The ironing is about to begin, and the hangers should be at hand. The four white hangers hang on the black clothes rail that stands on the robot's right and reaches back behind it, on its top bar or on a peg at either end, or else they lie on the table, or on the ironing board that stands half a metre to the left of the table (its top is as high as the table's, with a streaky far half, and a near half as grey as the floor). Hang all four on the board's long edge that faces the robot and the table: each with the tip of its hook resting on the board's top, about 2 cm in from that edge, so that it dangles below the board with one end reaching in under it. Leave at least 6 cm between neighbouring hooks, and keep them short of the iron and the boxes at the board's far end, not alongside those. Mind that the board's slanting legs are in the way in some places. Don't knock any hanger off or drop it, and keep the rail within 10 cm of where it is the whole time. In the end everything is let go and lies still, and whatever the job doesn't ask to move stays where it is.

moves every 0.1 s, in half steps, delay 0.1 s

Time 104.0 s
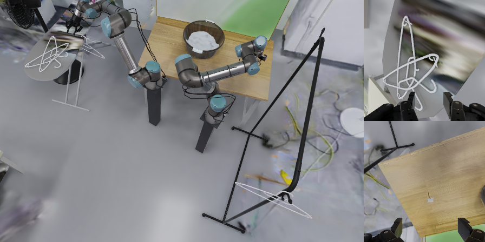C562 R663852577523589540415499552087 L296915672451577458579559516049

L498498496
hold
hold
hold
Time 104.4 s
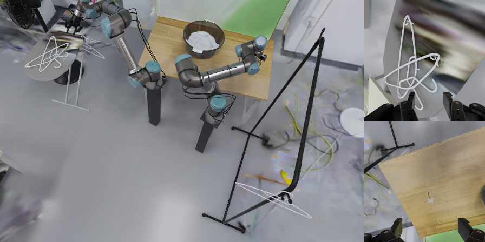C562 R663852577523589540415499552087 L296915672451576458579559516049

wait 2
L499504498502498499500
L493516490507496497500
L485536478515492495500
L475560465528486494500
L465584450539482493500
L457604436551478491500
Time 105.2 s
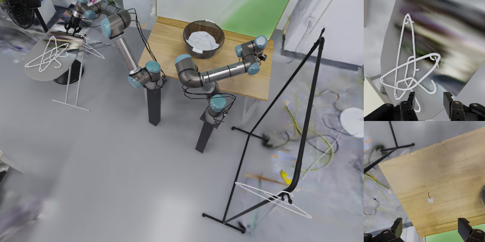C562 R663852577523589540415499552087 L294918669453580462579557522049

L447612425560474492500
L440616415570474494500
L435612409575474496500
L434604403581474497500
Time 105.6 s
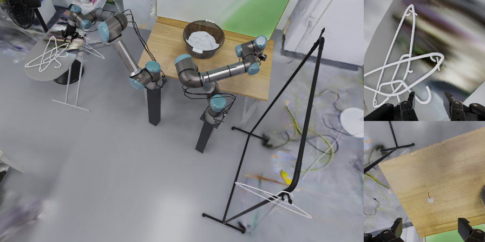C562 R663852577523589540415499552087 L287932659460589480577545546049

L435590396585478502500
L439572389585480507500
L446552384584484509500
L455530382581488513500
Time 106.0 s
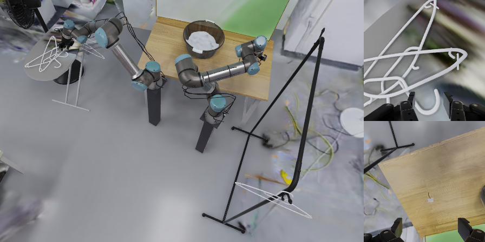C562 R663852577523589540415499552087 L280941648460591505572528563049

L468512380577490517500
L480498381569494520500
L490488385563496521500
L501480394554498521500
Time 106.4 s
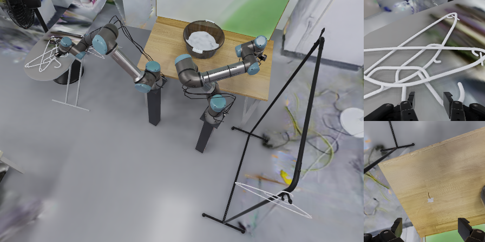C562 R663852577523589540415499552087 L275943634453582532568511573049

L509478407544500519500
L513480423536502516500
L514486445526502512500
L510492464517502508500
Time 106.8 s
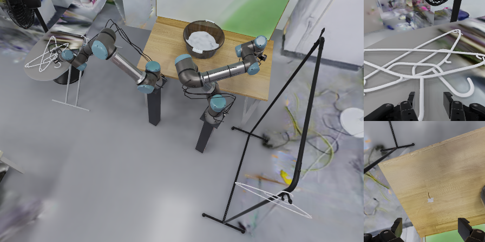C562 R663852577523589540415499552087 L275940622446569548567501574049

L507498481509500505500
L505502491
L503504496
L504506498
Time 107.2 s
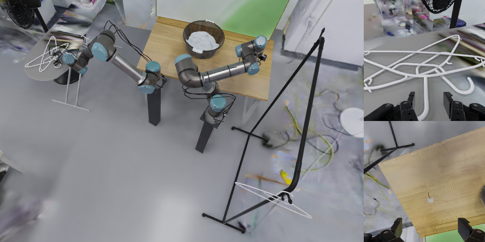C562 R663852577523589540415499552087 L276939619445566550567500574049

L502506499
L502504499
hold
hold
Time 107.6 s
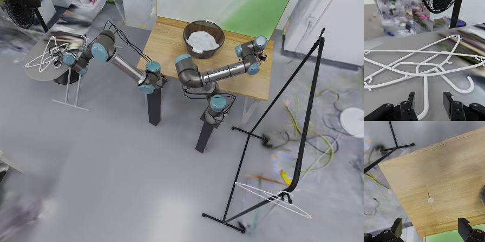C562 R663852577523589540415499552087 L276940619444566551567499574049

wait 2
L495510504
L490520507503502501500
L485528509
L481534511
L479536512504502503500
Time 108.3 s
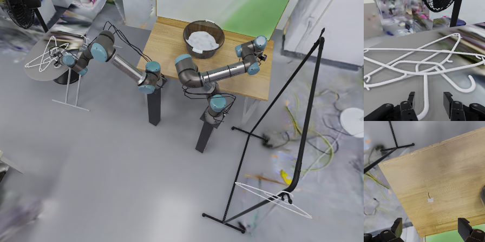C562 R663852577523589540415499552087 L276942620445566551567499574049

L478536510
L484528508
L489524505
L493520503
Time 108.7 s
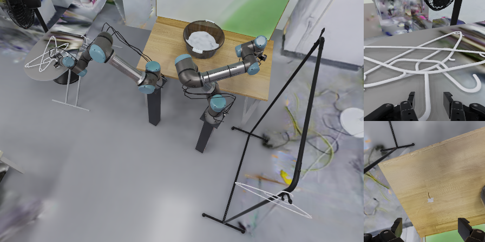C562 R663852577523589540415499552087 L273946621445565552568498574049

L496514502
L496508502
L498502501501500502460
L498500501501500502460
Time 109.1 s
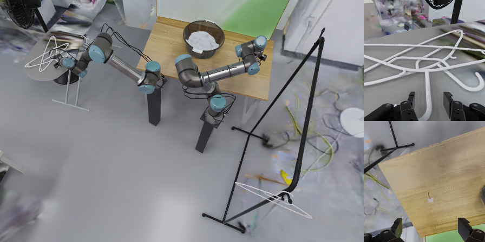C562 R663852577523589540415499552087 L273948621445565552568498574049

L498498501501500502460
hold
L498498501501500502462
L500498500501500502478
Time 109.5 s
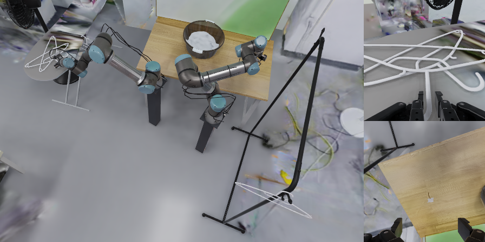C562 R663852577523589540415499552087 L273948621444564552568499574015

L500498500500500500490
L500500500500500500490
L500500500500500500492
L500500500500500500492
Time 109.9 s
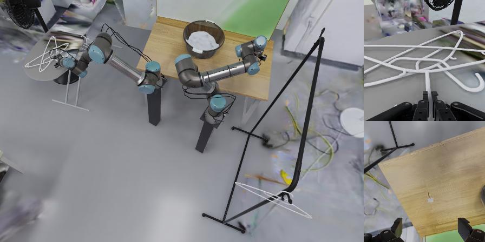C562 R663852577523589540415499552087 L273948621444564553568499574008

L500500500500500500492
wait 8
L500488500499500498492
L500476500496500497492
L500466500495500494492
L499462498494500496492
L500458500494500496492
L500454500494500496492
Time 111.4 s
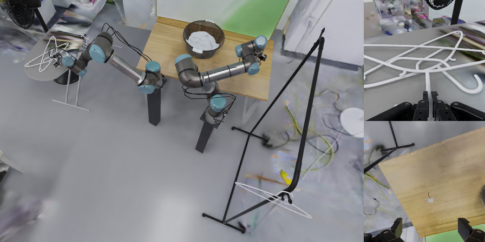C562 R663852577523589540415499552087 L273946621445566552568498574008

L500450500493500494492
L500456500494500496492
L498466501
L498476501
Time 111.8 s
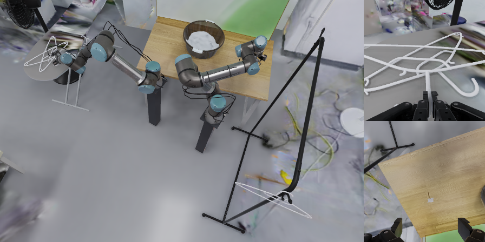C562 R663852577523589540415499552087 L273941621447569550567499574008

L498484501
L498490501
L498492501
L498492501
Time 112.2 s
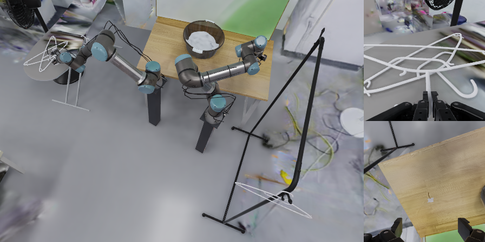C562 R663852577523589540415499552087 L273939621447569549567499574008

L498494501
L498496501
hold
hold
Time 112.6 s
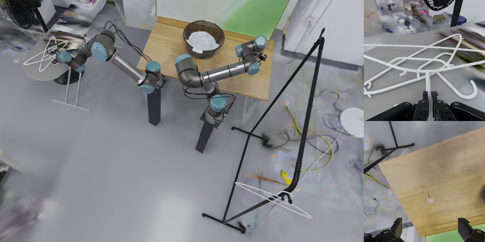C562 R663852577523589540415499552087 L273939621447569549568500574008

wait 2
L512498492499502498492
L539488471491506495492
L586474438483512492492
L644462401474520488492
L706456370466528485492
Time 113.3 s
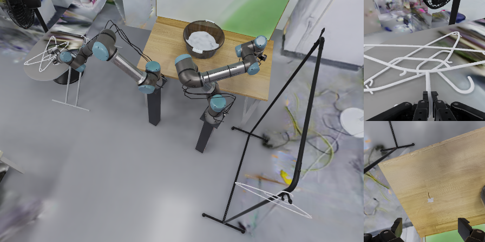C562 R663852577523589540415499552087 L277937618449571548569501572008

L679464392473524486492
L726468378470530483492
L766478370471534481492
L721486396477528484492
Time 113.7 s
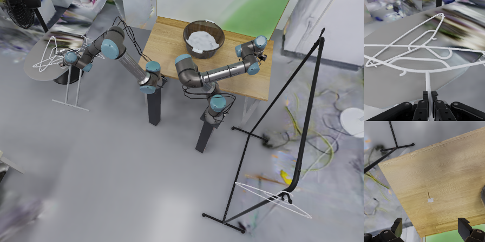C562 R663852577523589540415499552087 L300932604458580543577505564008

L760494391476532482492
L693500422482524486492
L727508420483528483492
L742516422483530483492
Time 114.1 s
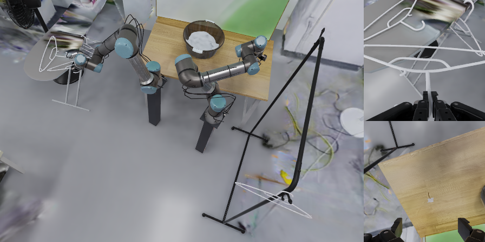C562 R663852577523589540415499552087 L331930590470587539585506552008

L694516438487524486492
L688518445490522487492
L647518460493518490492
L604514471497512493492
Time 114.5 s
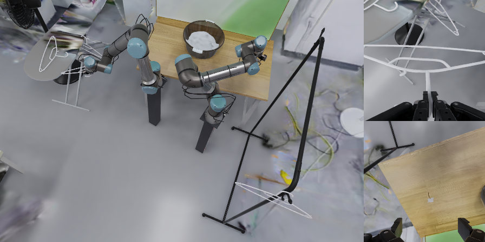C562 R663852577523589540415499552087 L353931583478590537590504543008

L567510482497508495492
L538506491
L520504495
L510504498
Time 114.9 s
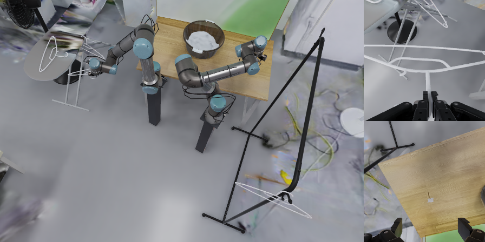C562 R663852577523589540415499552087 L362932580482591537592502539008

L506504499
L504502498
L502502499
hold
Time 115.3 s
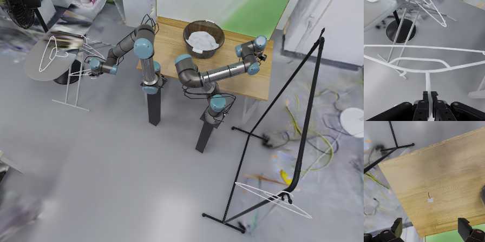C562 R663852577523589540415499552087 L363933580483591537592502539008

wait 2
L494502501497500499492
L480512500490502498492
L459524502481506498492
L432538506469510495492
L405552509457514494492
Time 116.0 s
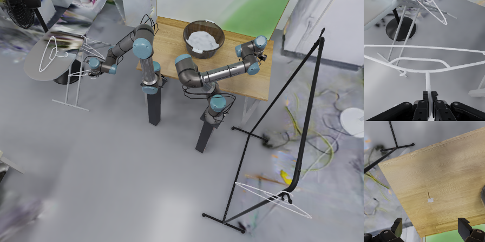C562 R663852577523589540415499552087 L361934580484593534592502538008

L380562517444518493492
L358570527434522496492
L342572539426526497492
L329572554419532501492
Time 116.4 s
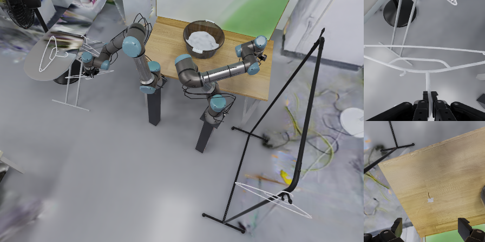C562 R663852577523589540415499552087 L348941582488598514595507531008

L322566573416534504492
L321560593413538508492
L326550613414540514492
L335540628417540517492
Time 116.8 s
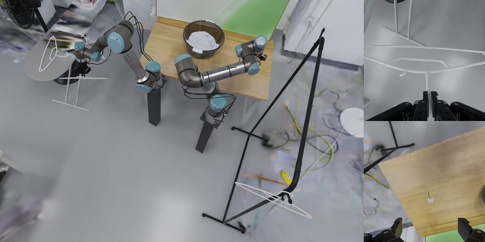C562 R663852577523589540415499552087 L325950591486596478598517510008

L349530640423540519492
L368522642430538520492
L389514636439534520492
L415510620451528519492
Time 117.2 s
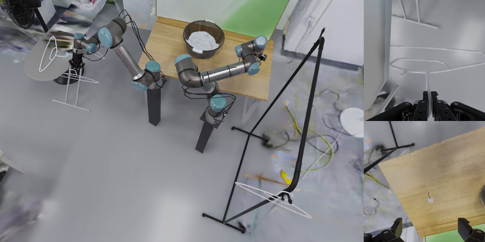C562 R663852577523589540415499552087 L307954607473584452596524488008

L440506592465522514492
L463504562478514510492
L478502537487508506492
L490500520493504503492
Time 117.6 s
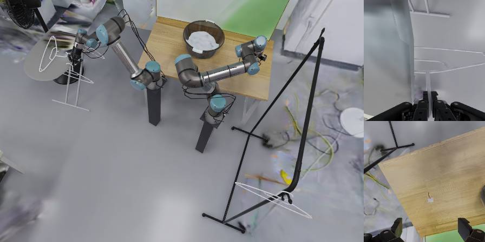C562 R663852577523589540415499552087 L300955616465575444594526477008

L494500511
L496500506
hold
hold
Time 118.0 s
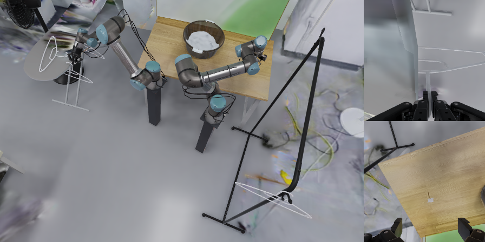C562 R663852577523589540415499552087 L299955618464574443593527475008

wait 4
L504508498
L505516497
L505516497
L505514497
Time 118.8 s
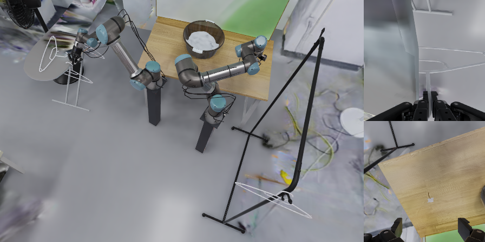C562 R663852577523589540415499552087 L299955618463573443593527475008

L504508498
L502506499
L502502499500500500514
L501502502500500500512
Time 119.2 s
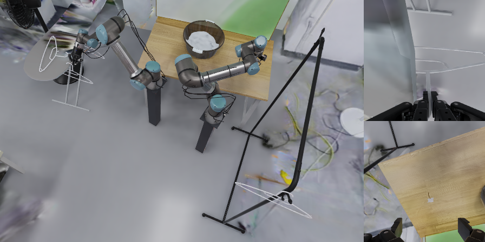C562 R663852577523589540415499552087 L300957618463573443593527475008

L501500502500500500512
L500500500500500500512
L503490507500500500506
L509480514
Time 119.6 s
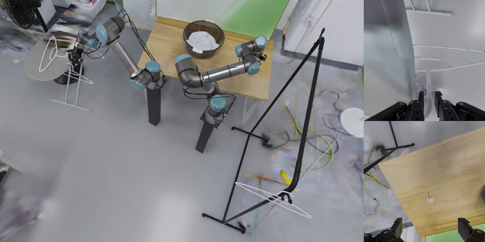C562 R663852577523589540415499552087 L300957618463573443593527475020

L512472521
L512470521
L513466523
L515464522
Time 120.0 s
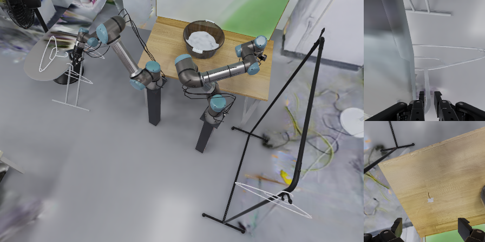C562 R663852577523589540415499552087 L301955620464573443593527475019

L517460523
L516464519
L515462517500500500534
L514460516500500500534
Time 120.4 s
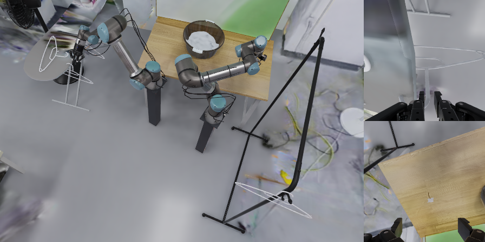C562 R663852577523589540415499552087 L303951623464573443593527475019

L510468511500500500534
L506476508500500500534
L503484505500500500522
L501488502503500501506
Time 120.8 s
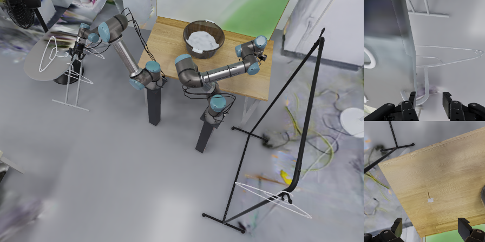C562 R663852577523589540415499552087 L305948624464573442593526475050

L499492503
L498492501
L498494501
L499496498
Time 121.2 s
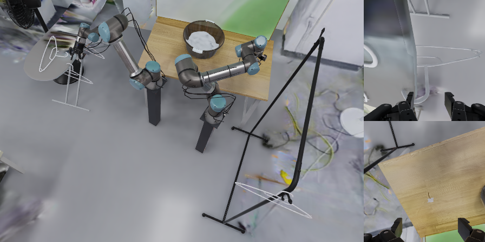C562 R663852577523589540415499552087 L305947624464574443593527475053

hold
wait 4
L497502504502498504500
L486500509510490513500
L471496518524480528500
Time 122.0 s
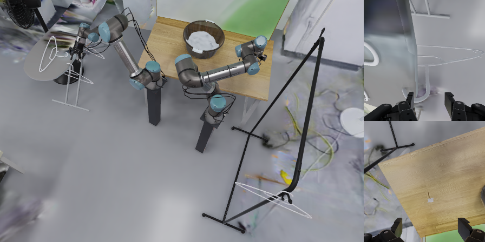C562 R663852577523589540415499552087 L305947624463574444593528475053

L455490526541466545500
L438482533558454561500
L428472539573444572500
L418458541587436581500
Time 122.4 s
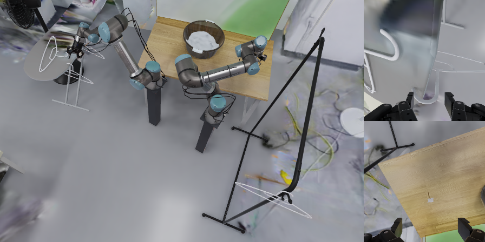C562 R663852577523589540415499552087 L300945627457575450589545492053

L415446540595434584500
L418438536598434582500
L424432531597436576500
L434432524591444568500
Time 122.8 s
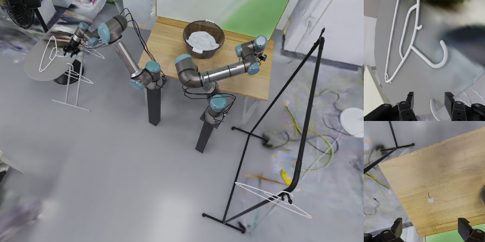C562 R663852577523589540415499552087 L288938632440573467561568541053

L446438517579454556500
L461452512559466541500
L477470507539478526500
L488484503523488516500
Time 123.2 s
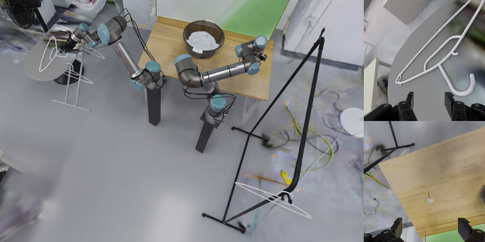C562 R663852577523589540415499552087 L282930634430567477536561570053

L494494501512494507500
L498500501506496504500
hold
L500504500
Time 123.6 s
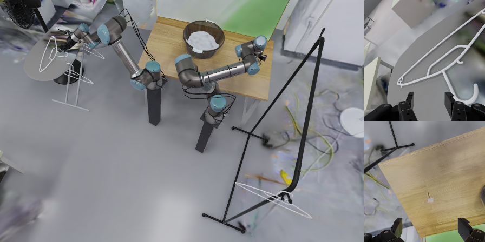C562 R663852577523589540415499552087 L281929635428566478532559574053

L500504500
hold
hold
hold
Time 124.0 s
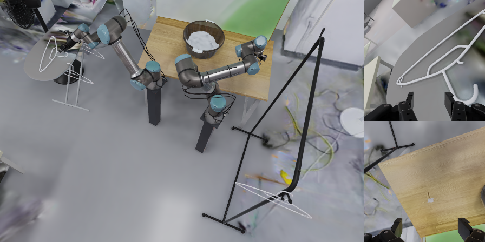C562 R663852577523589540415499552087 L281930635428566478531559575053

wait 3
L497506504507498501500
L495524509530492508500
L492546517560482514500
L491564522590474517500
L492570526609468520500
